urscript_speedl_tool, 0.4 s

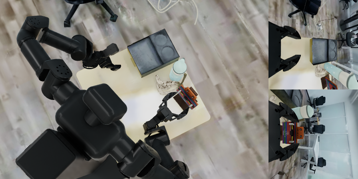R 265 1796 306, 77 21 60, 61 0 -79, 94. L -106 1848 547, 46 86 23, 44 0 -90, 75. Camera 1981, 0 98 20, 100 0 0

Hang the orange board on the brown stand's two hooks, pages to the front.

halt
